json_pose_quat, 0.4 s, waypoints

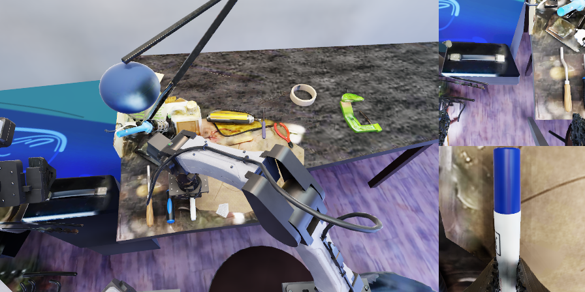R 277 97 20, 0 0 -100, 6 -100 0, 14. L 208 365 313, 58 6 -82, 5 -100 -4, 94. Camera -1 32 709, 54 -3 -84, -5 -100 0
{"right": {"position": [0.277, 0.097, 0.020], "rotation": [0.002, 1.000, 0.031, -0.001], "gripper": 0.014}, "left": {"position": [0.208, 0.365, 0.313], "rotation": [0.028, -0.953, -0.017, -0.303], "gripper": 0.094}}

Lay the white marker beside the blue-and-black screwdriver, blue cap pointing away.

{"right": {"position": [0.272, 0.102, 0.013], "rotation": [0.002, 0.999, 0.043, -0.001], "gripper": 0.007}, "left": {"position": [0.209, 0.364, 0.313], "rotation": [0.028, -0.953, -0.017, -0.302]}}
